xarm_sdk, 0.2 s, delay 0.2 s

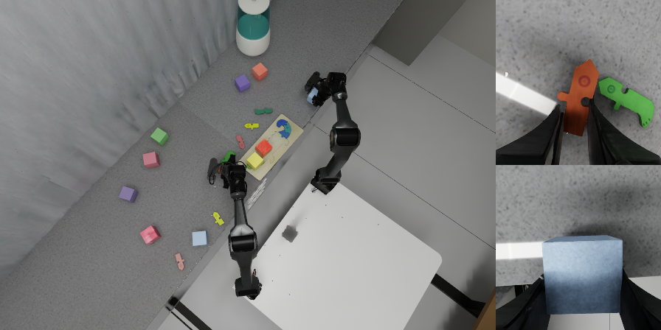R 244 -572 62, 22 -9 -97, 0 -100 10, 54. L 369 -30 46, 37 -1 -93, 42 -89 18, 21. Camera 80 183 1365, 17 -22 -96, -79 -61 0
right.set_servo_cartesian([244.2, -571.7, 62.1, 174.4, -12.9, 1.1])
right.set_gripper_position(465)
left.set_servo_cartesian([368.7, -30.4, 46.2, 169.1, -18.8, 28.7])
left.set_gripper_position(185)

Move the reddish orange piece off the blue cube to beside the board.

right.set_servo_cartesian([244.5, -572.1, 48.0, 176.3, -11.5, 0.8])
right.set_gripper_position(373)
left.set_servo_cartesian([369.8, -32.3, 27.1, 170.9, -18.1, 28.0])
left.set_gripper_position(97)
